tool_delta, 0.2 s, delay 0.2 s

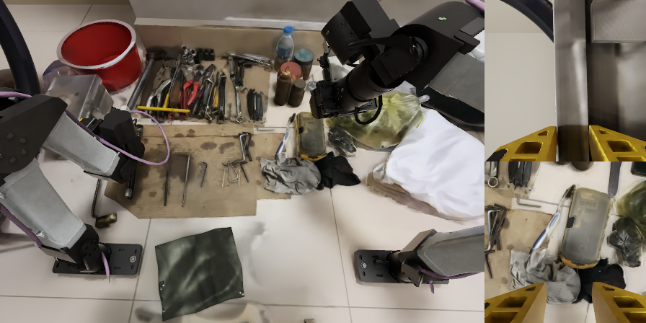R 179 386 327, -7 91 41, 99 0 17, 32. L -447 514 365, -90 8 43, 9 100 1, 22. Camera 617, -1 89 46, 100 1 0

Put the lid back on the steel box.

R500500500500500500499 L497514500500502503478
